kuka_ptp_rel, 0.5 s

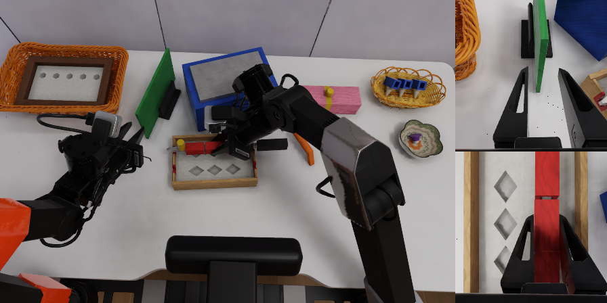R joints 36 132 -111 43 35 -50, 338 36 57, -8 66 -74, 100 8 -4, 20. L joints -23 90 -21 -49 6 -2, 354 209 100, 88 -25 -41, -26 -96 1, 26. Camera 18 8 744, 41 0 -91, 4 -100 2

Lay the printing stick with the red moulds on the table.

R: PTP_REL {A1 -4.34, A2 -16.90, A3 27.37, A4 -13.77, A5 -2.84, A6 6.72}
R: GRIP(0.0)
L: PTP_REL {A1 0.01, A2 -0.31, A3 -0.35, A4 0.66, A5 0.00, A6 -0.01}
L: GRIP(26.0)
